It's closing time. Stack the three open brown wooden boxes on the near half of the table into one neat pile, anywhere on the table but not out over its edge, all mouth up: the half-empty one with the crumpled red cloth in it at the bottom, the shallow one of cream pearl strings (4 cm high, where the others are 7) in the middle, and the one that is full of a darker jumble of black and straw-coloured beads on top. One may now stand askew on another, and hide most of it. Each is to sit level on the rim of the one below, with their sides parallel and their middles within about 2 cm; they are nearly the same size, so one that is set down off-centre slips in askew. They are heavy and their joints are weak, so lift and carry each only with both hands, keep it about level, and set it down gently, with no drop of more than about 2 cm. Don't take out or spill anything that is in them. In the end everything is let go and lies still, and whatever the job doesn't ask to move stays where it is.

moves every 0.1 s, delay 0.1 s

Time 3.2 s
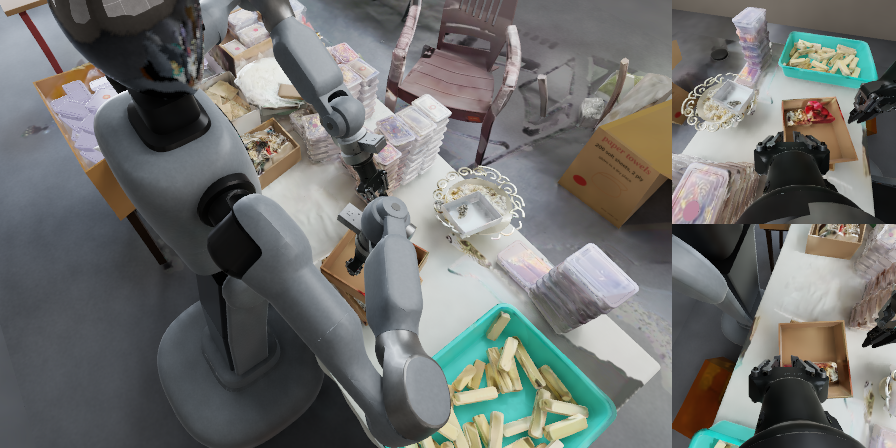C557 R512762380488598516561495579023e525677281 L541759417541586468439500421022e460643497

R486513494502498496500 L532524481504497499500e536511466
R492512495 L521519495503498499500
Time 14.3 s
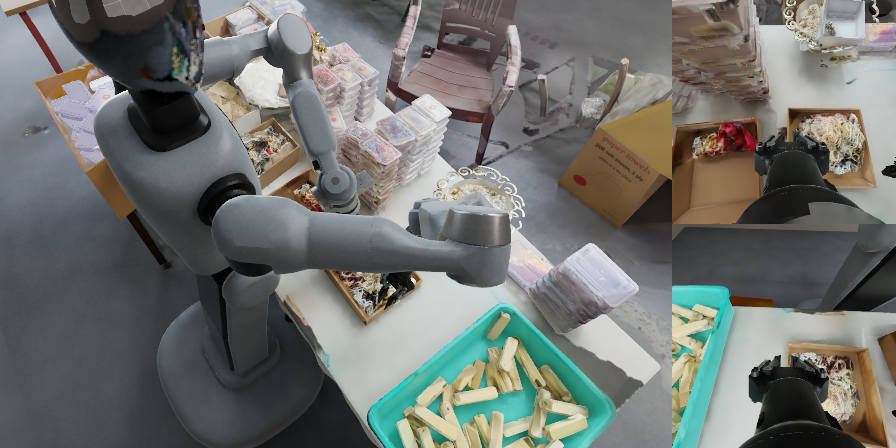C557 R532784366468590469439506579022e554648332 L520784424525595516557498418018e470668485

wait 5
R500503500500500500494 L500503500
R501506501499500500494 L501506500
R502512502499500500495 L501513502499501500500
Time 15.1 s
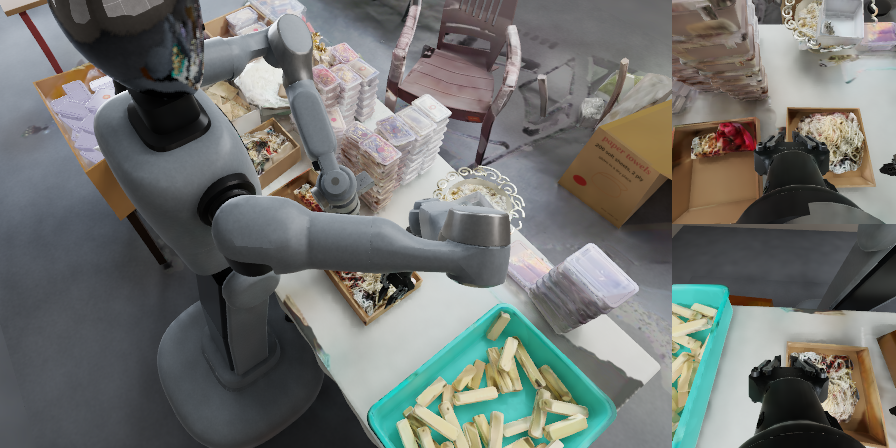C557 R532785366468589468439506579018e554649333 L520785423525595515557498418018e470669485

R503516504 L502517502
R503518502 L501518504
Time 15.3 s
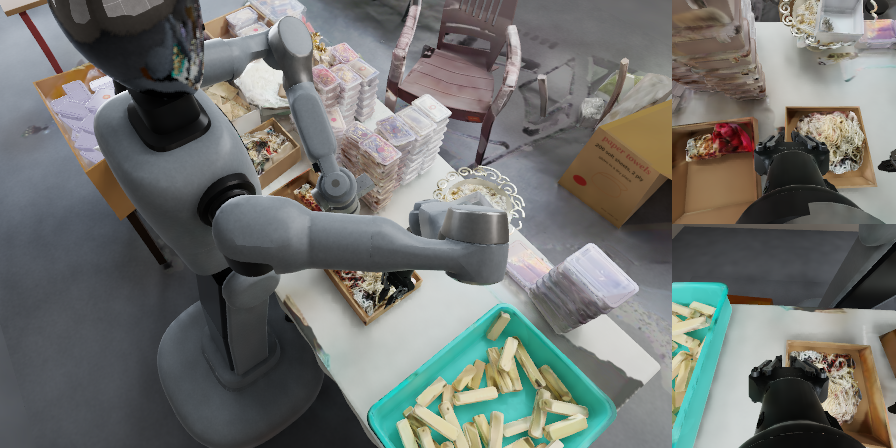C557 R533788366468589468439506579017e555651335 L520789423526596514556497417018e470670485

R502517502e501507515 L502516503
R501514501e501504515 L501515502
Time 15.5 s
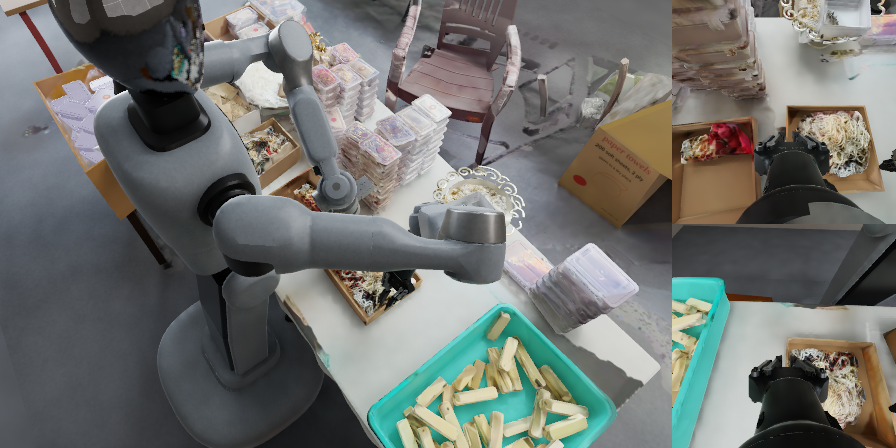C557 R533792367468589469439505579017e555653337 L520792423526596514556497417018e470672484

R502513499 L500513502
R501512499 L500512502
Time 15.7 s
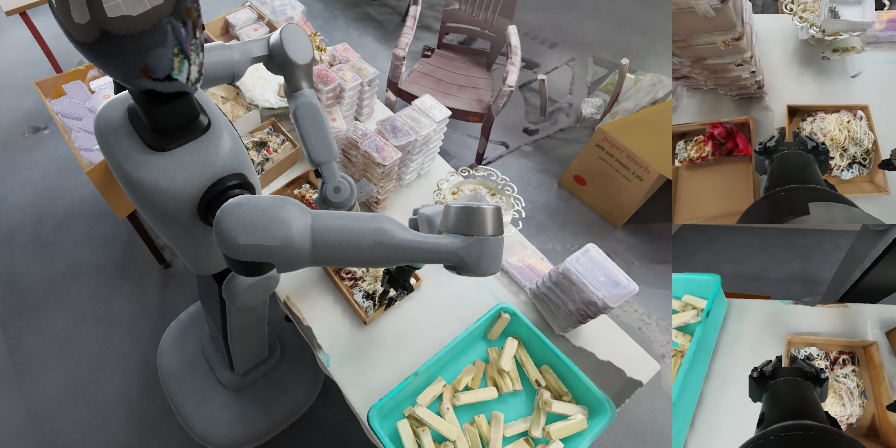C557 R533794367468589468439506579017e555654339 L520795423526596514556497417018e471673483

R500512499 L501511502
R500508500 L501509503
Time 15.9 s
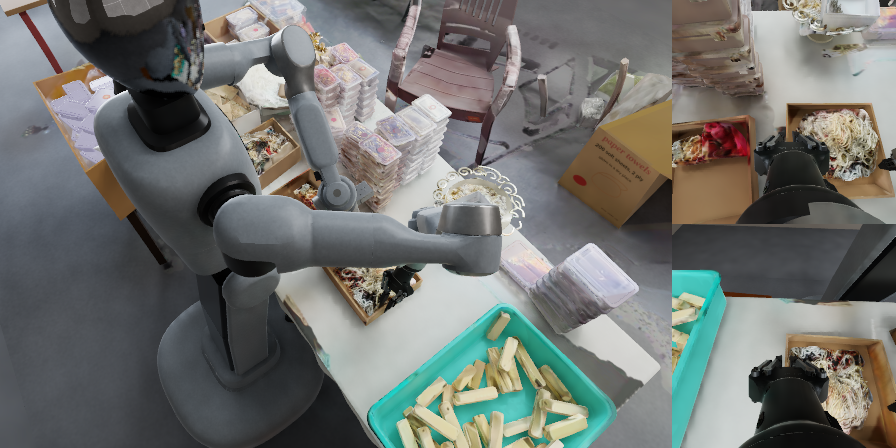C557 R533796367468589468439506579017e555656340 L520797423526596514556497417018e472673482

R500506501e500498512 L501506502
R500503501500500500484e500494513 L500503502500499500481
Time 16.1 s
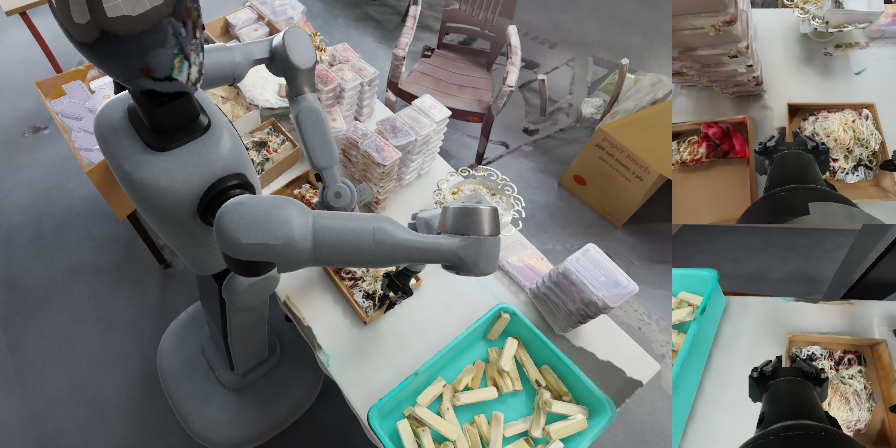C557 R533798367467589469439505579017e555656342 L520798424526596514556497417018e472673481

R502500499499500500484 L500500501500499500481
R503499500500500500491 L500500502500499500489
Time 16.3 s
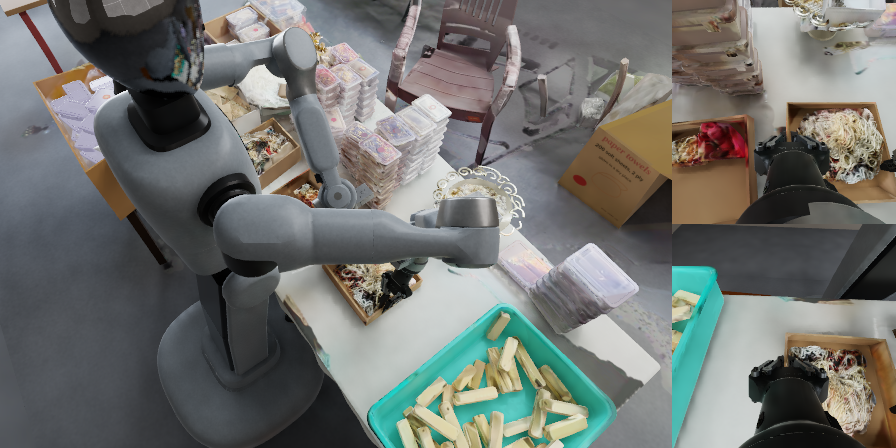C557 R533798367467589468439506579007e555656343 L520798424526596514556497417005e472673481

R502499500500499500495
R501499500500500499495
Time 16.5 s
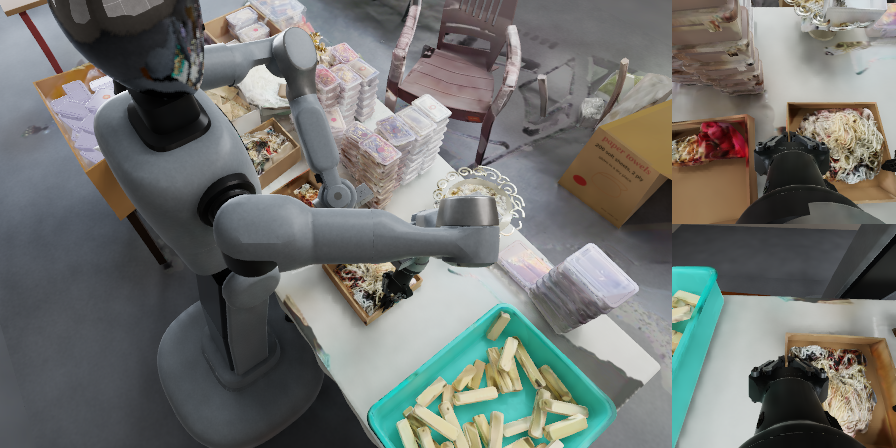C557 R533798367467589468439506579007e555655344 L520798424525596514556497417005e472673481

R501499500500500499495
hold
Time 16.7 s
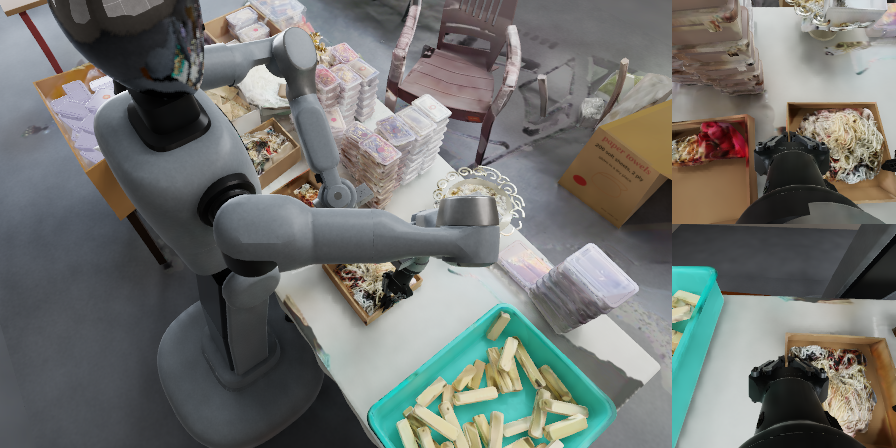C557 R533798367468589468439506579007e555655344 L520798424525596514556497417005e472673481

hold
hold
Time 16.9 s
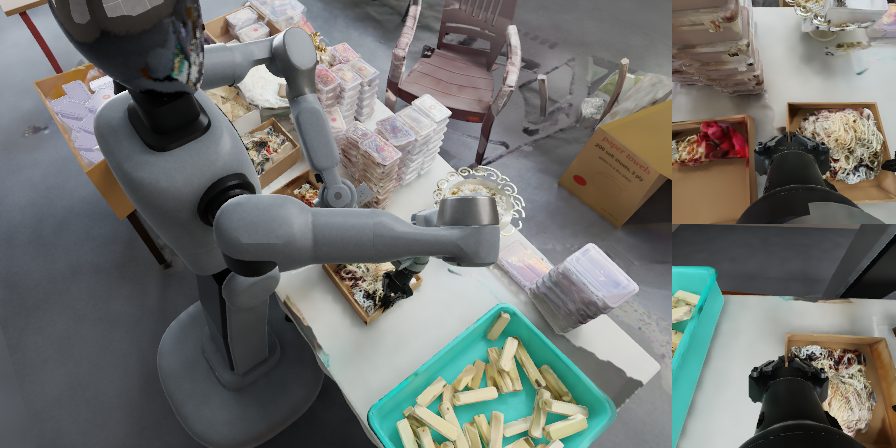C557 R533798367468589469439506579007e555655344 L520798424526596514556497417005e472673481

R500497500 L500497500
R499495500 L500494499
R498487500 L500486499500501500496
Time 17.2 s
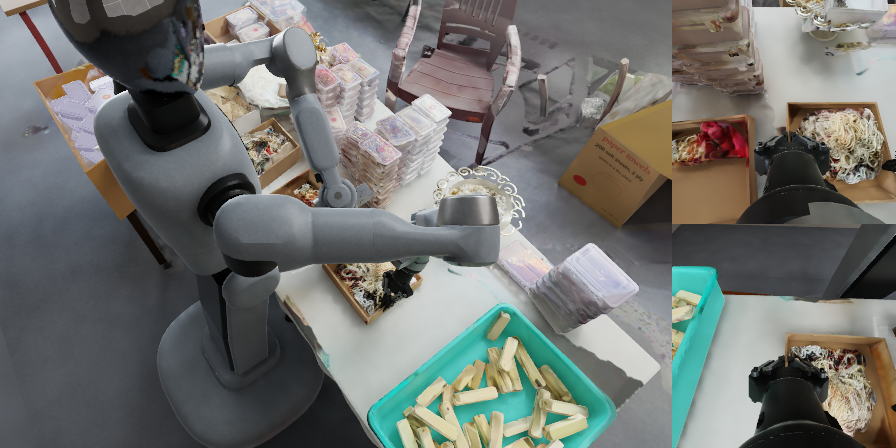C557 R533797367468589468439506579006e555654343 L520798424525596514557497418005e472672482

R497481500500501501495 L500480499e495494509
R492474501500504501495e499475497 L499473502500504500495e492489514
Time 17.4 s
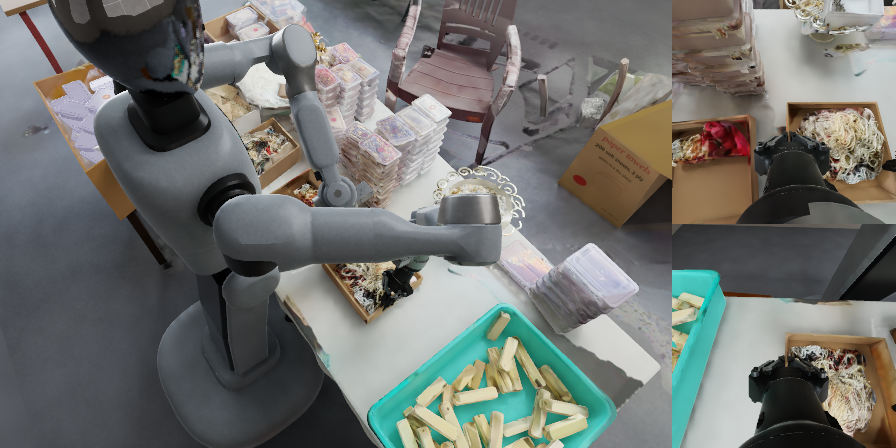C557 R533793368468589469439506579006e555651343 L520794424525596514556497417005e471671483

R486470501500505500495e498472495 L497469502500506500495
R477468504500508500495 L495466506500509499496
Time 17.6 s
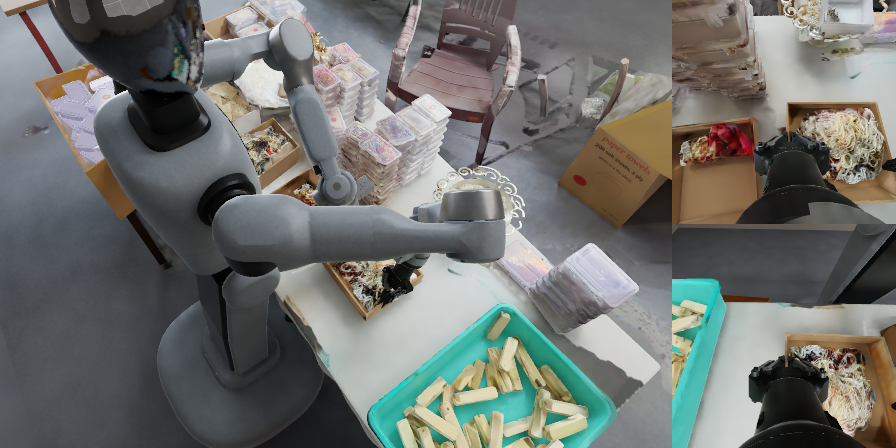C557 R531788368467589470443506582006e554646341 L520788425526596513553497415005e470667486

R470467507500511500495 L495466509500512499495
R461473511500515501495 L494471512500516500495
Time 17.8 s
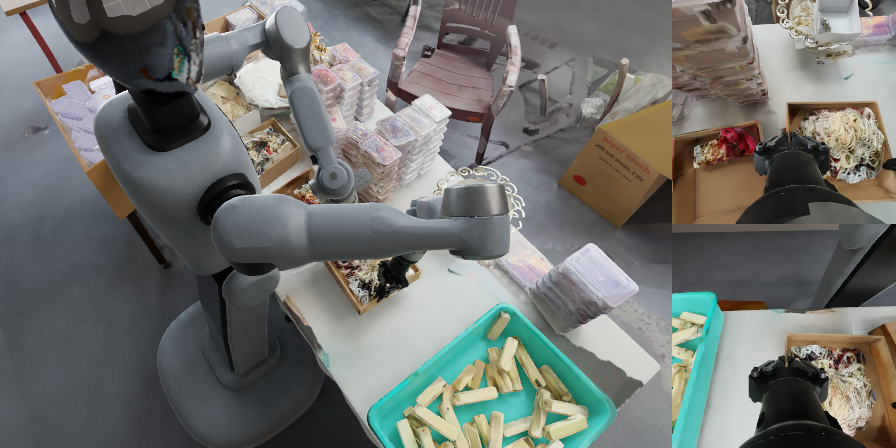C557 R525781370464589473450506586006e554641339 L518782427527596511546497411005e468661490

R455478514500518501495 L495476514500519500495
R450485519500520501495e499501485 L494484516500522500495
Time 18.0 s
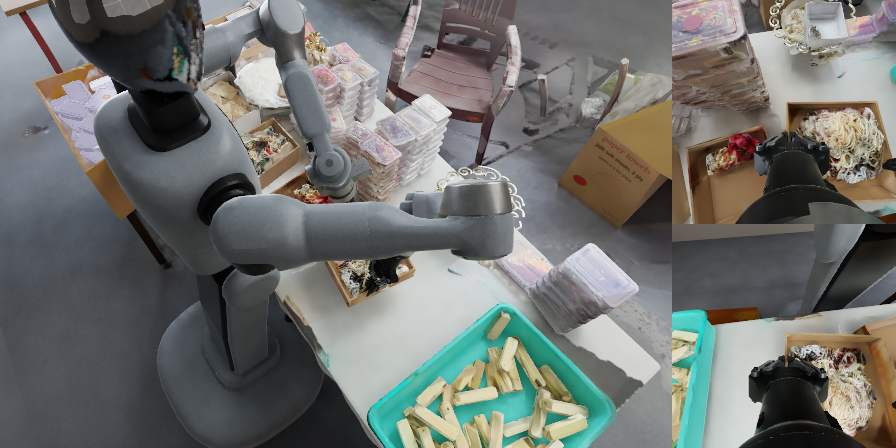C557 R516777373461589478462506592006e553638337 L518777430528596507534497406005e464655494

R449489523500521500495e500509485 L496488517500523499495
R448494528501522501495 L495494517500523500495
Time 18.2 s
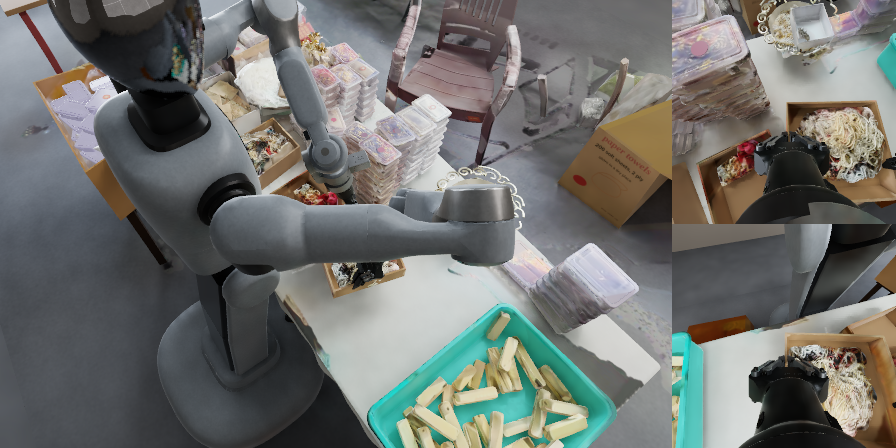C557 R507775377459590484477507597006e553639335 L517775434530595503518497402005e460650498

R448497530501522501495 L495497516500523500495
R450499533501522501495 L496498515500523500495
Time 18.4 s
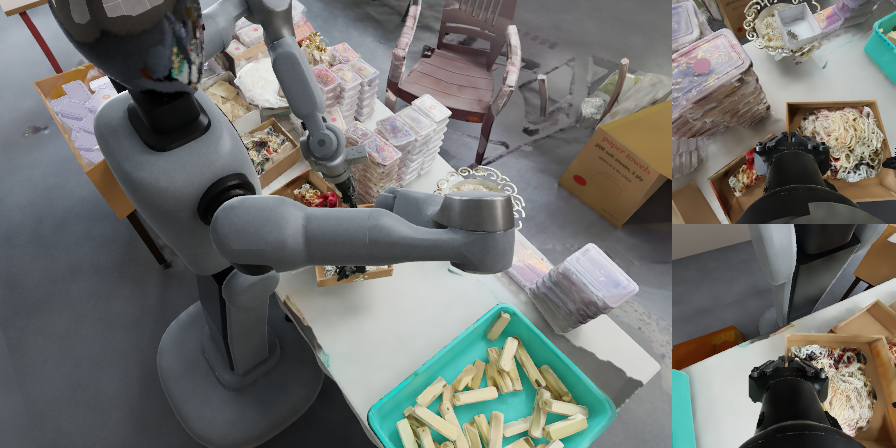C557 R497774383457590491493506600006e554642334 L517775438530595498501497400005e457646500

R451499535500522501495e503528501 L496498514500523501495e490478505
R454499538500522501495e502534502 L496499513500523501495e494478501
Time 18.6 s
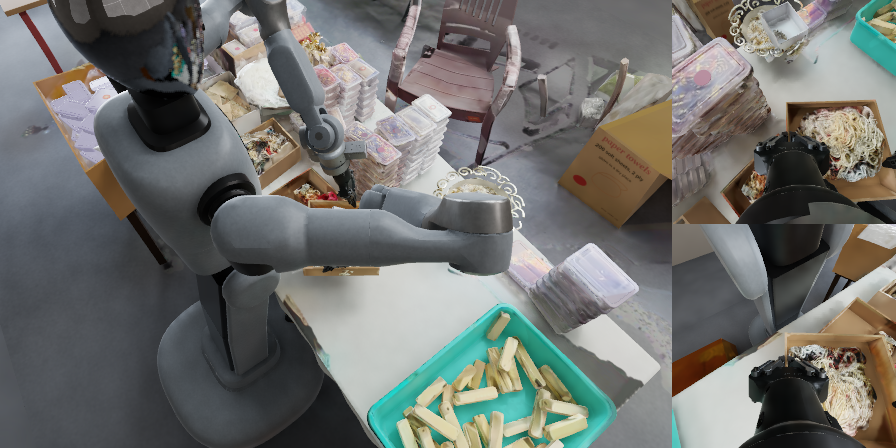C557 R488774390456590498509507599006e554647335 L516775441529596493484497401005e454642502

R455498542501523501495 L497498512500523500495
R457498543501523501495 L495499511500522500495
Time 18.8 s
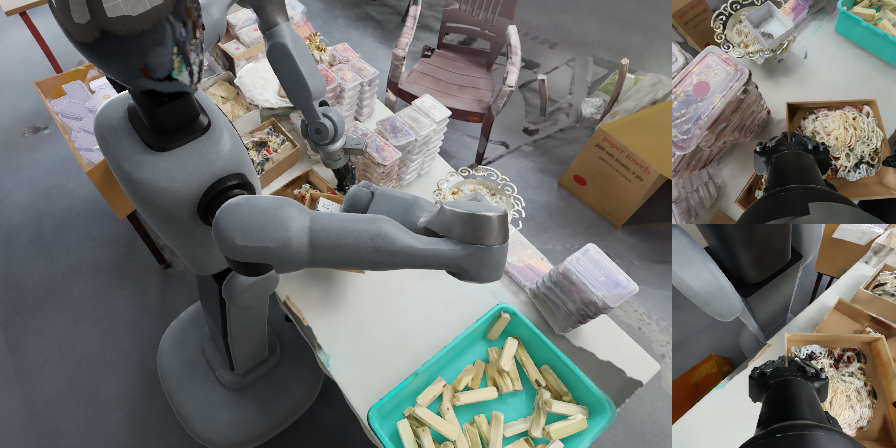C557 R479774398456590506527507596006e555653337 L516774443527595488467497405005e453639502

R458498544501523501495 L494499509500522501495
R463499543501521501495 L493499507500521501495e505479491
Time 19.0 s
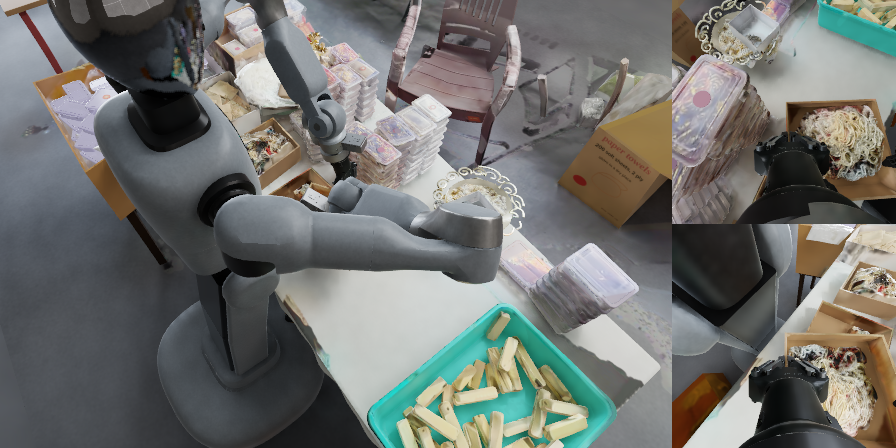C557 R471774407458590513543507590006e554661340 L515774445525595484452497412005e452636502

R468499541501518500495 L493499507500519501495e508478489
R475499534501515500495 L494499505500516500495
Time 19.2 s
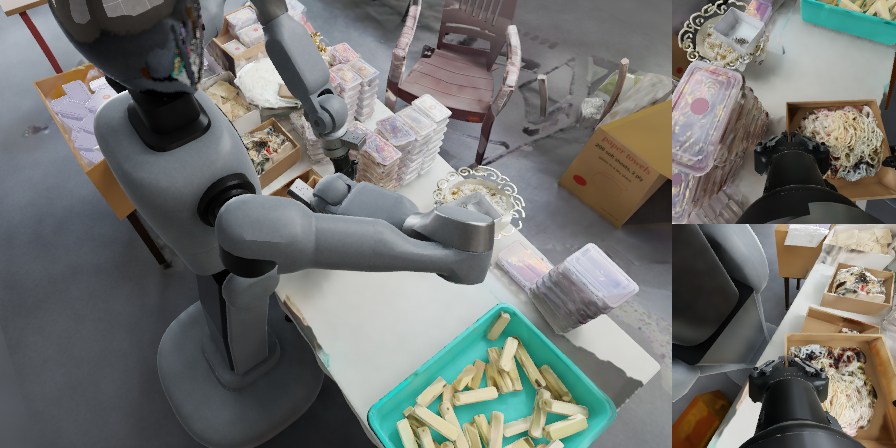C557 R465774415460590519555506584006e553668343 L514774447522596480440497420005e453632500

R480499528501512501495 L494499503500513500495
R487499519500508501495e498497527 L496499500500509500495
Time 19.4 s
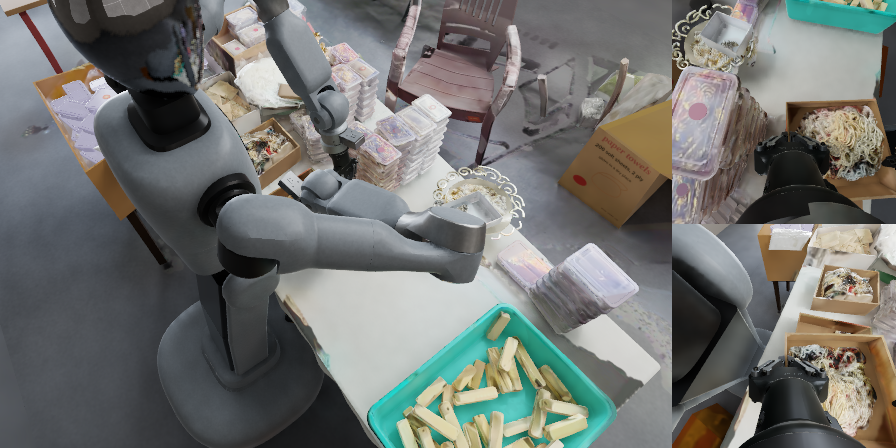C557 R461774421461589523562506578006e552672348 L512774448520596478433497426005e454630500

R493500513500505500495e499493523 L499499500500505500495
R498501507 L501499499
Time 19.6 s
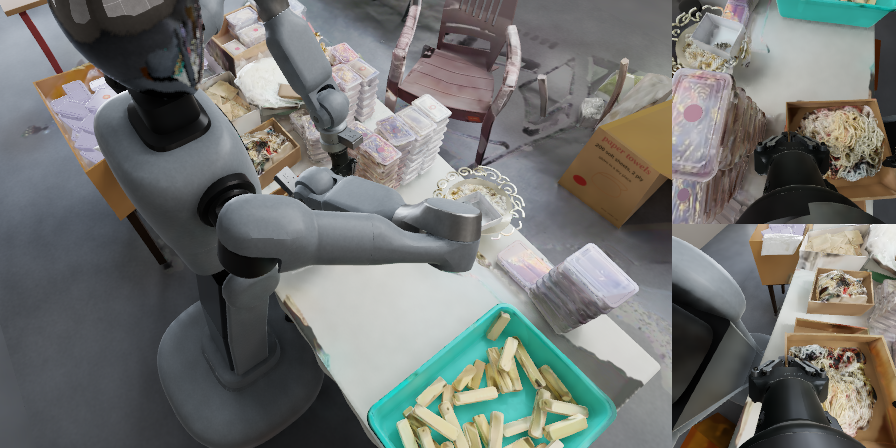C557 R459773423462589524565507576006e552671352 L512774448519596478431497428005e454630499

R500500503 L501499499e504496496
L501498498e504496496
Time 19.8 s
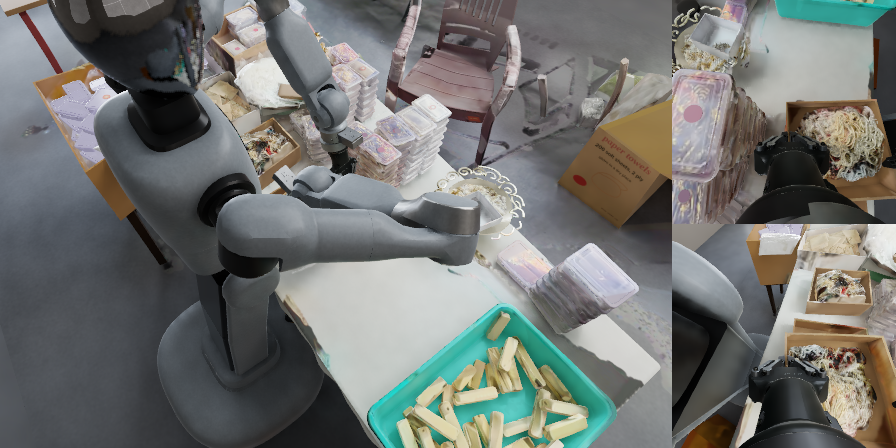C557 R459774424462589525565507576006e552671353 L512775448519596478430497428005e454629499

L501498498
L500499498
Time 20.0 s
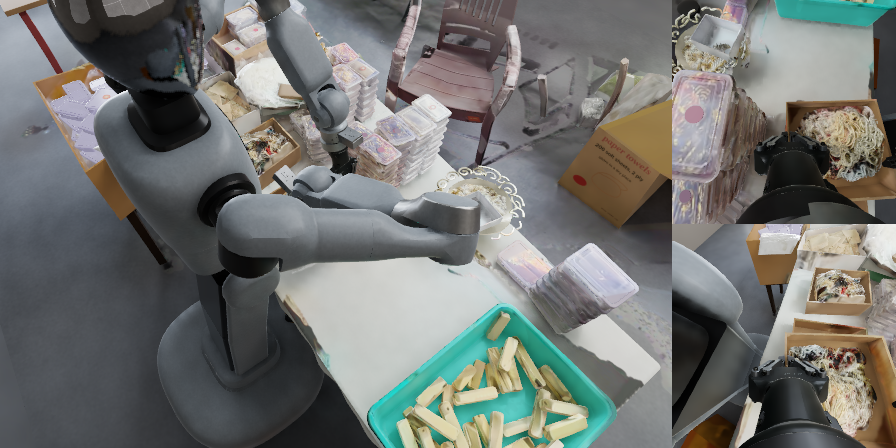C557 R459774424463589525565506576006e552670353 L512774448519596478430497428005e454629498

L500499498
L500499498
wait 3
R497500505500502500495 L499500499500502500495
R495500509500504500495 L498500499500504500495
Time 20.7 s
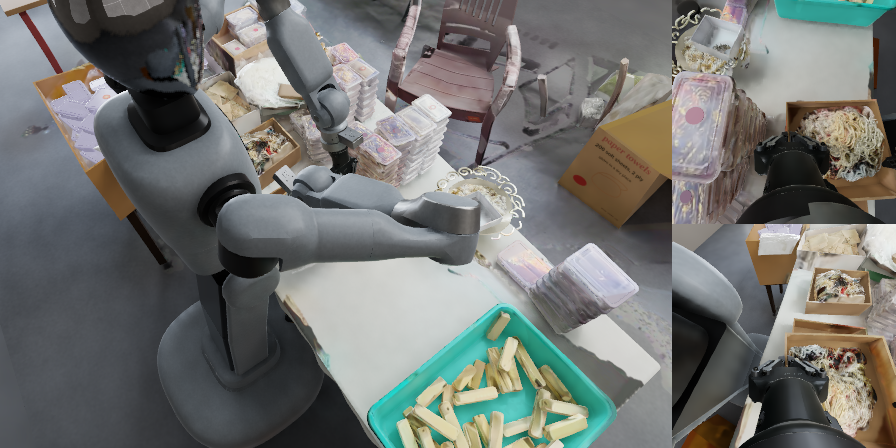C557 R459774424463589525566507574006e552671354 L512774448519596477429497429005e455629498

R490500517501508499495e496503521 L495500502500508500495
R487500525501511499495e493504530 L494500504500511500495
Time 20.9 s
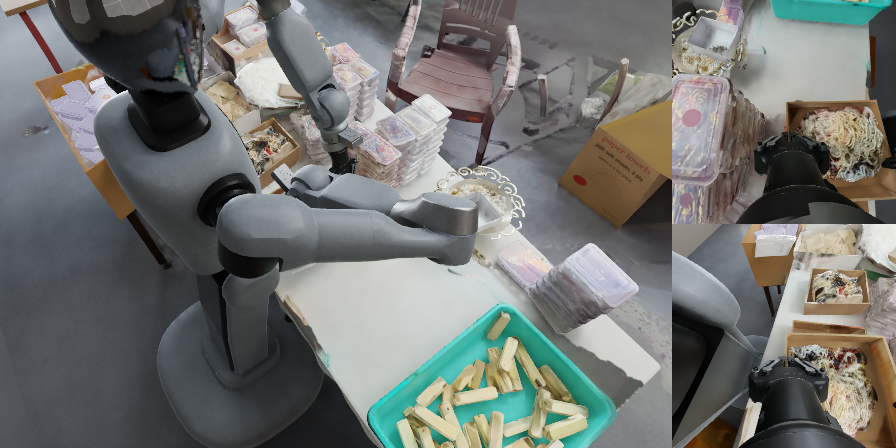C557 R457773427464589527571507570006e551672357 L511774447518595476425497433005e455628498

R483501531501509499495 L489501511500510501495
R481501535500509499495 L485502516501510500495
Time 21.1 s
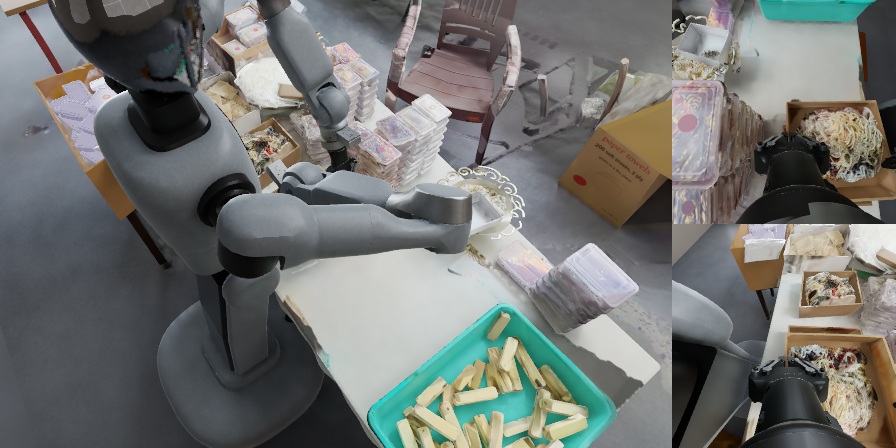C557 R453773433467589530576506565006e549675363 L509774449516595474420497440005e454627498

R481505531500506500495e485508537 L483505520501506500495
R483508525 L483509520501503501495e486505512
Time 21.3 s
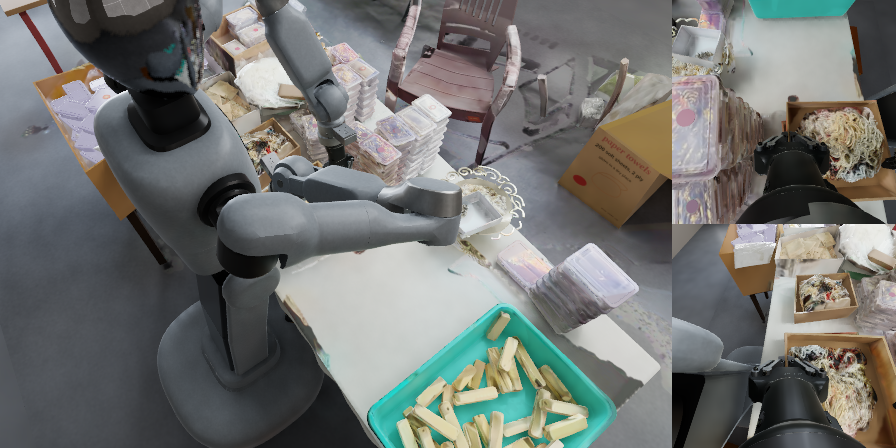C557 R449774439468589532579507561006e546677370 L506774452514596474417497444005e453626499

R490513516501501499495 L489513515e491511511
R495516510 L494516509
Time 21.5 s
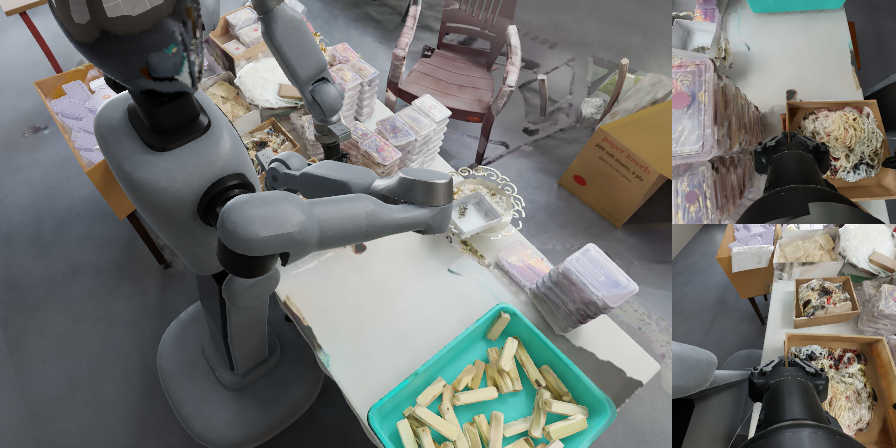C557 R447776443468589533580506560006e544678374 L504776455514596474417497445005e451628500

R498515504e494487521 L497514505
R501512502e496480522 L499512504
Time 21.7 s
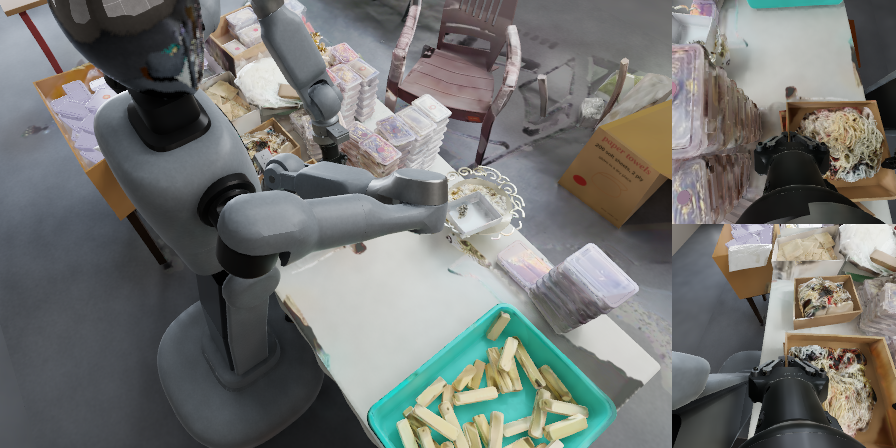C557 R445779444468589533580507559006e543678377 L502780456513596474417496445005e451630501

R504508500 L502507503
R503506501 L502505503
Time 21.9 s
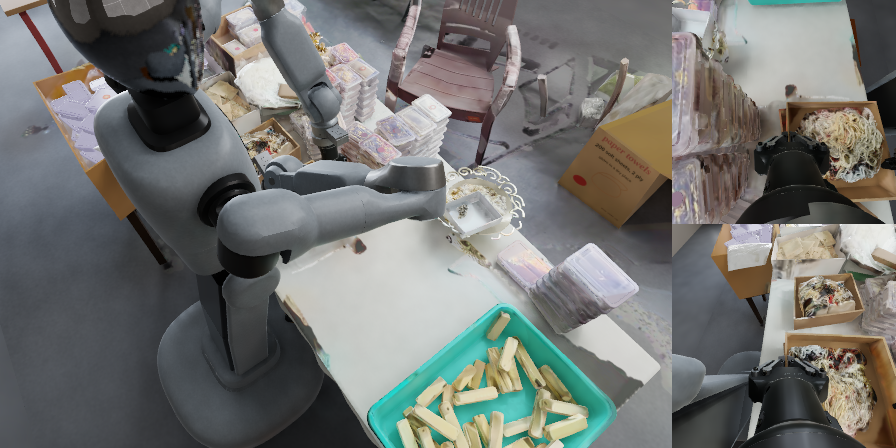C557 R446780444468589533580506560006e543675380 L503781456513596474417496445005e451631501

R502503501 L501503503
R502503500e499494506 L501502502
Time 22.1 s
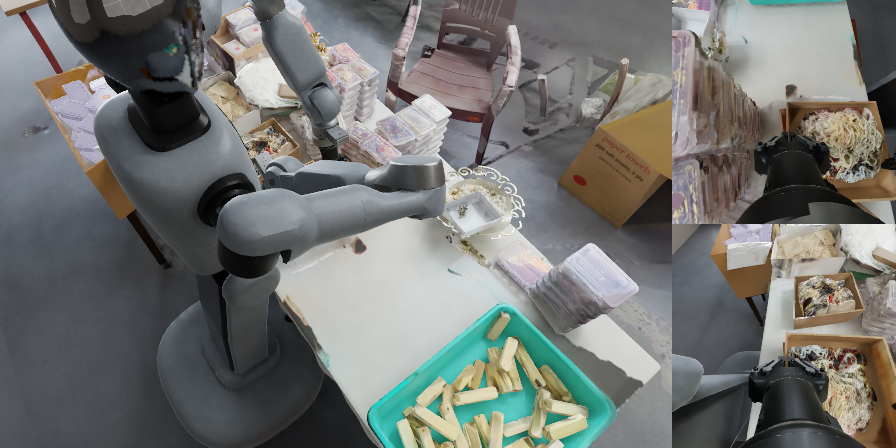C557 R446780444468589533580506560006e542675381 L503781456513596474417496445005e452631501

R502502500e499494505 L500502502
R502502500 L500501502
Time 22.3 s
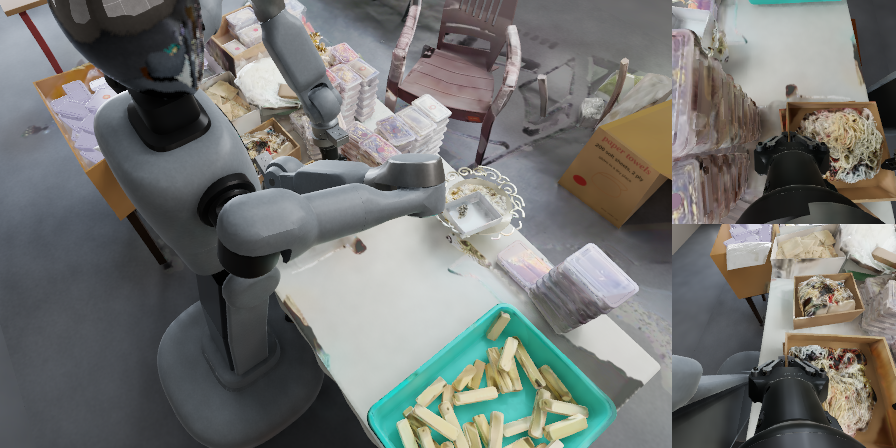C557 R446780444468589533580506560006e542674381 L503781456513596474417496445005e452631501

R502502500 L500501502
R502502500 L500501502
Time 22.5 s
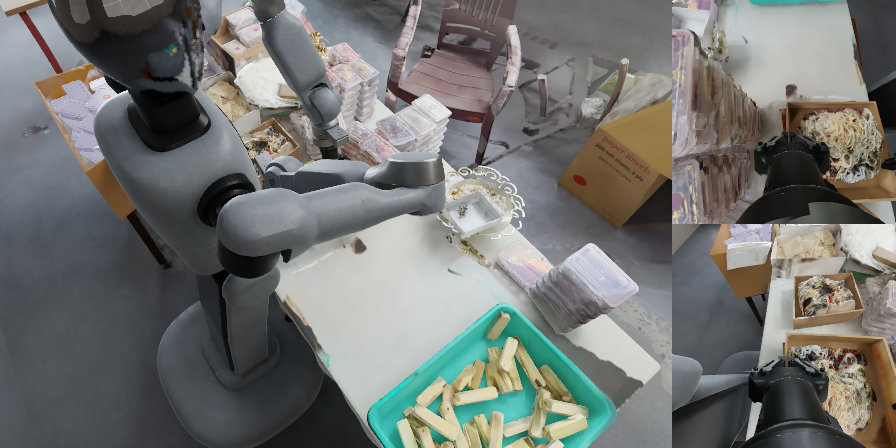C557 R446780444469589533580506560006e542674382 L503781456513596474417497445005e452631501

R502502499 L500501502
R501501500
R502500499499499500495 L500499502
R503498498 L500498503500498500496
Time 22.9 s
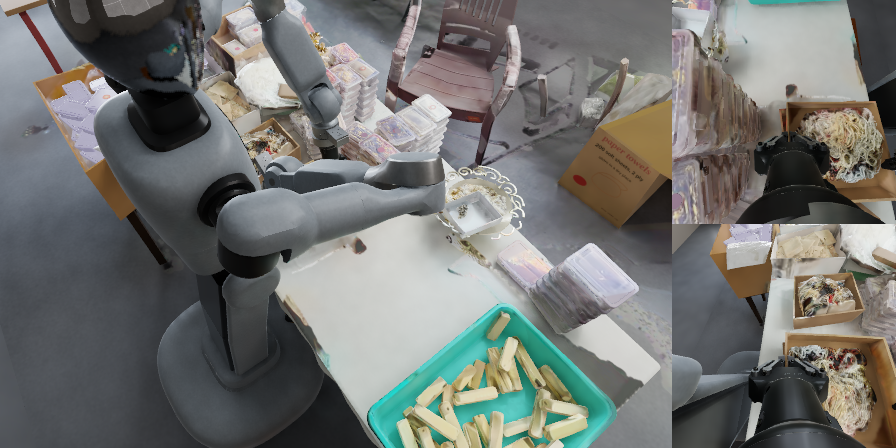C557 R446780444468589533580506560007e542673382 L503781456513596474417497445005e452631501

R504499497500497499495 L501498504
R503499497500497500495e501486505 L501499505500497500496
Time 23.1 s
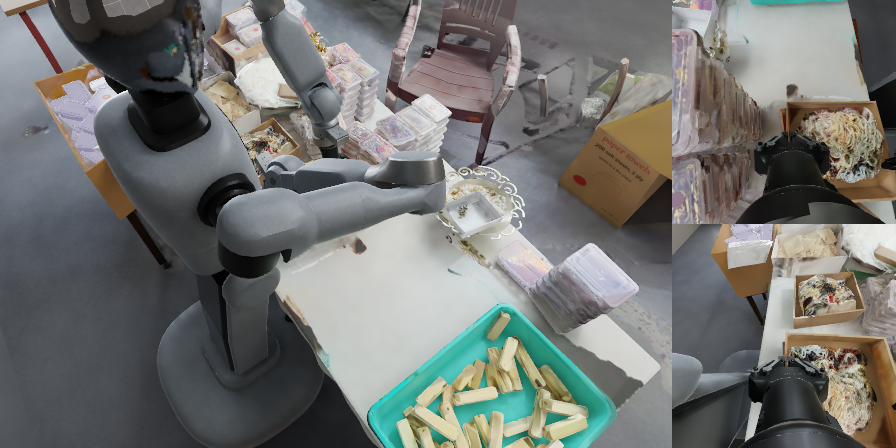C557 R446780444468589532579506562006e542672382 L503781457514596474417497444005e451631501

R503500497e500487506 L500500503
R502501498500498500495 L499501502500498500495
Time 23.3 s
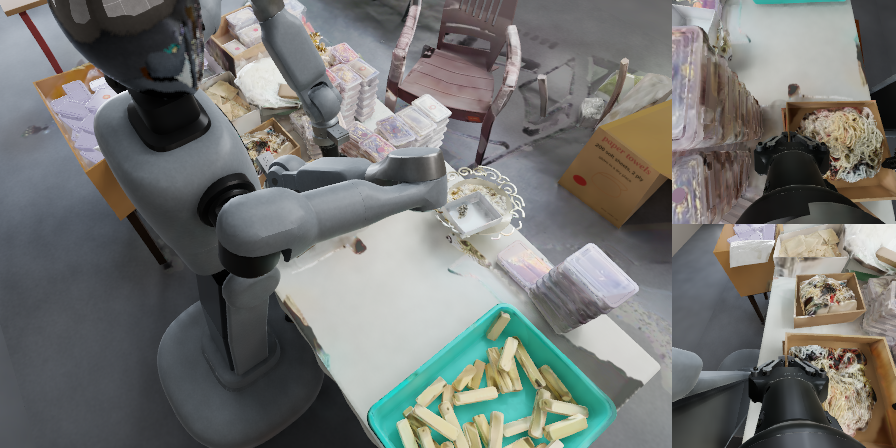C557 R447780443467589532578506563006e543670382 L504781457515596474418497442005e451632502

hold
hold
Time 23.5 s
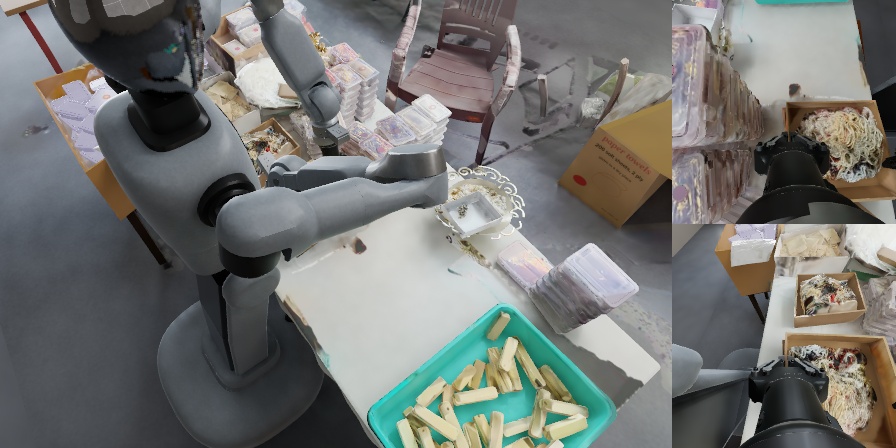C557 R447780443467589531577506563006e543669383 L504781458515596475419497442005e451632502

hold
hold
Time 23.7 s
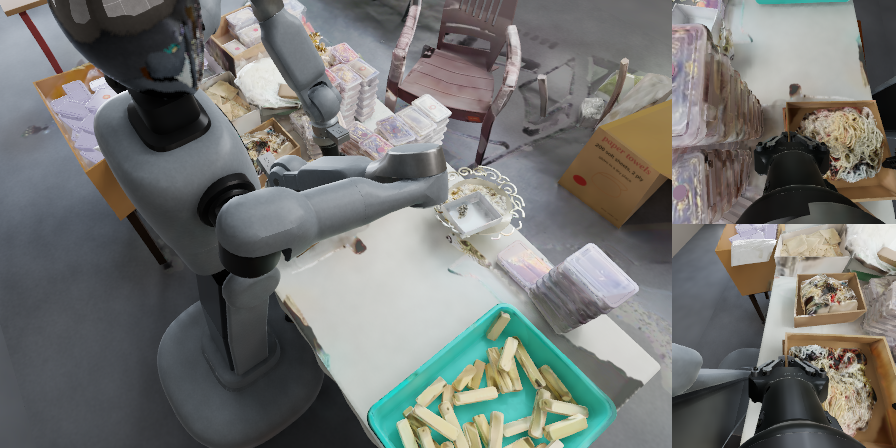C557 R447780443467589531577506564006e543669383 L504781458515596475419497442005e451632502

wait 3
R499500500500500500514 L500500500500500500515
R499500500500500500508 L502501500500501500515
R499500500500500500506 L502501500500501500512
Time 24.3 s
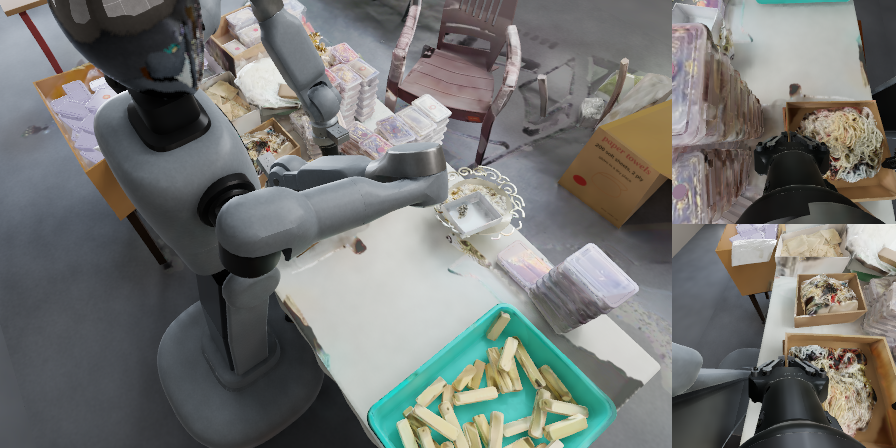C557 R447780443467589531577506564014e542669383 L503781457514596474419497442015e451632502

L503500501
L503499501
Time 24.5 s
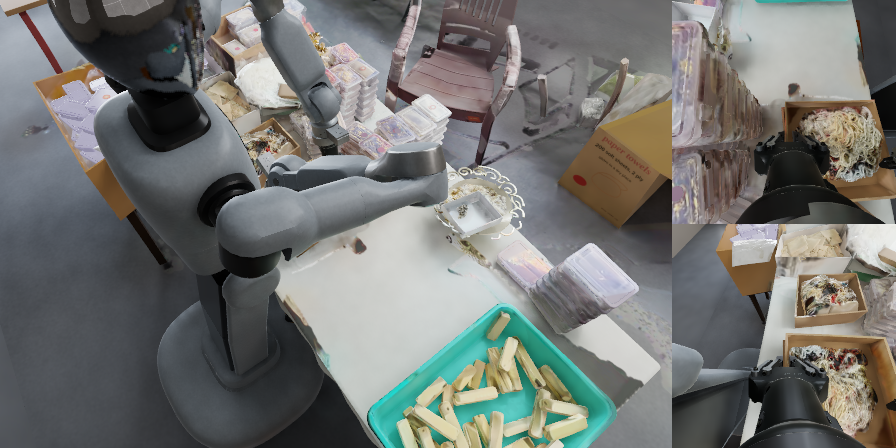C557 R447780443467589531577506564014e542669383 L503781457514596474419497442018e451632502

L503499501
R500498499 L503497501
R500495499 L503494501
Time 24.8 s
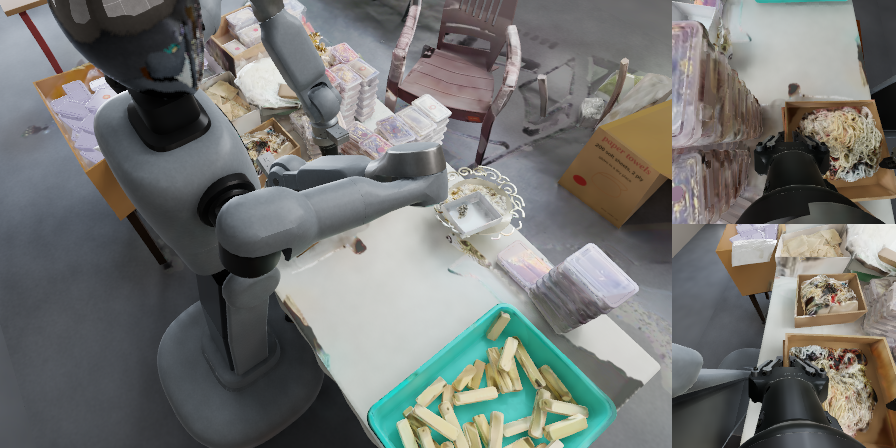C557 R447780443467589531577506564014e542669383 L503781457514596474419497442018e451632502

R500487500 L503486501
R501481501 L501481500
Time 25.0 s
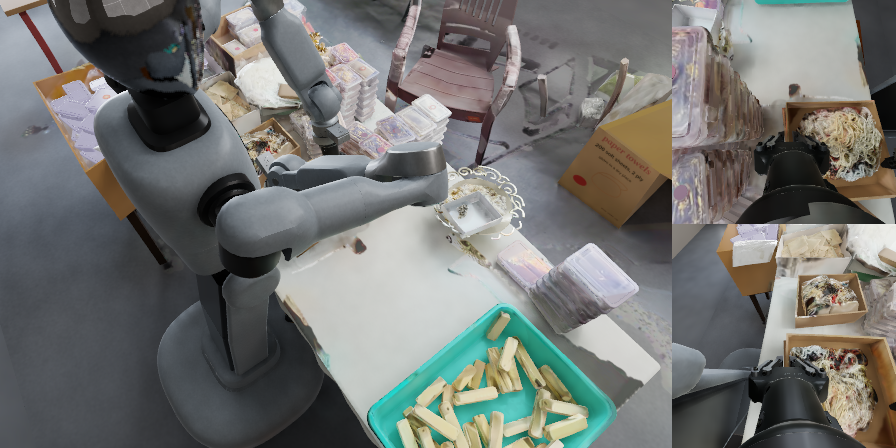C557 R447779443467589531577507564014e543668383 L503779457514596474418497442018e450630502

R500476503501499501509 L500477503
R499475505501498501509 L497475505
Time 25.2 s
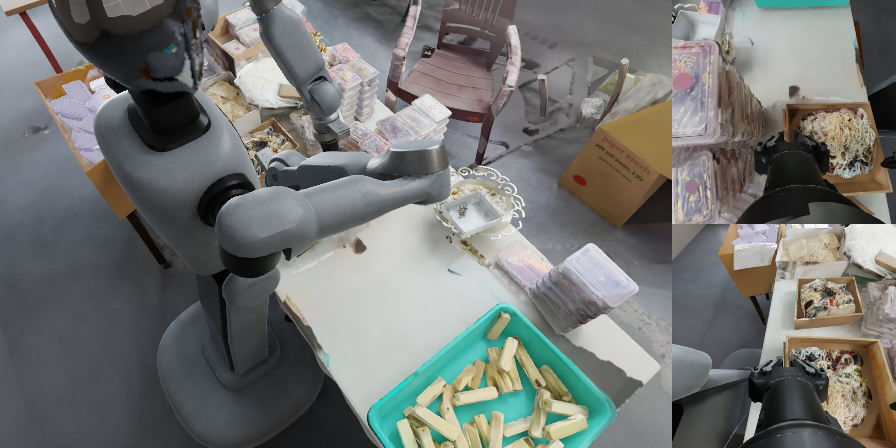C557 R446774443466589531577507564016e543665383 L503775458515596474418497442018e448627502

R492482521503493504506e497483510 L483481525501499502500
R484489535505489507500e492491517 L470489542502498503500
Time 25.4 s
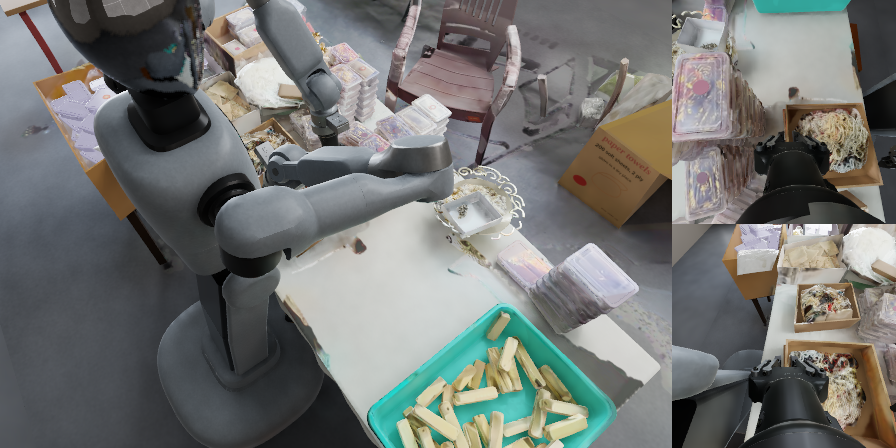C557 R444770445462587530573509568021e543662384 L501770461514596475418496442018e444623503

R484499544508491506500 L463496551502498502500e457494518
R480505544510494506500 L463497549502500501500e454497518
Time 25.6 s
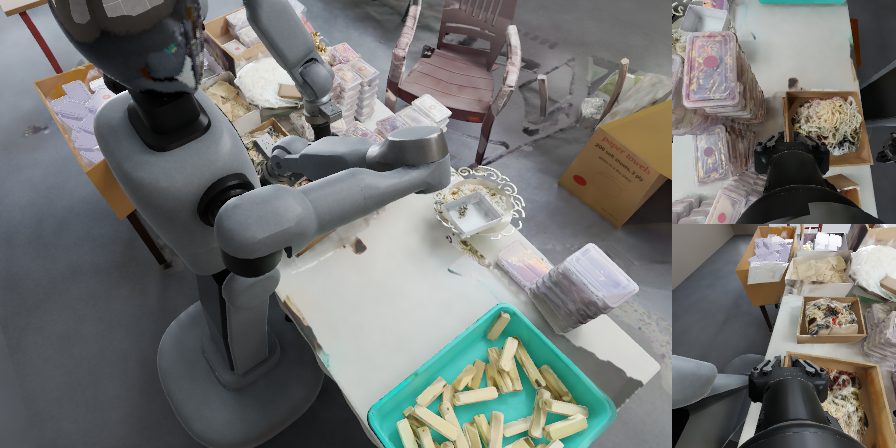C557 R441769455456584532568508573021e541663388 L493769472512596477419496442018e436621506

R473507537511498506500e489541505 L463497549
R472508533511503505500e489552496 L464496549501501499500
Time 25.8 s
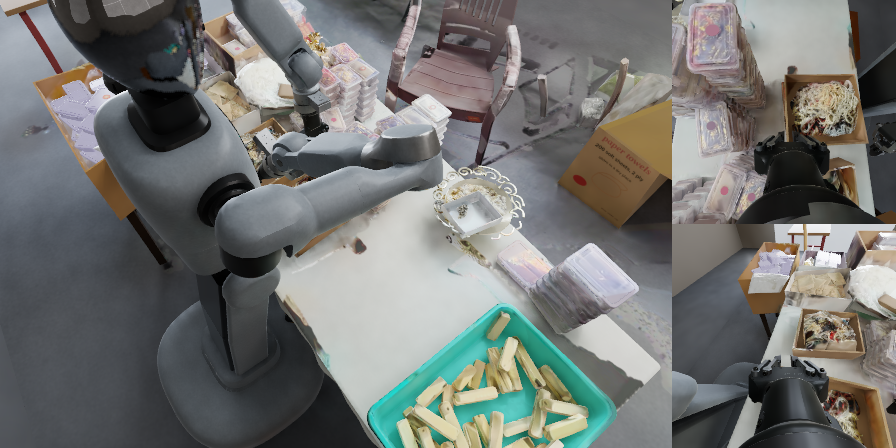C557 R436770463452579538565504576021e539669389 L485769481511597477419496442018e427620509

R473504528509505506500 L465498552502501498500
R478500527507505506500 L466500554503499498500e456501508
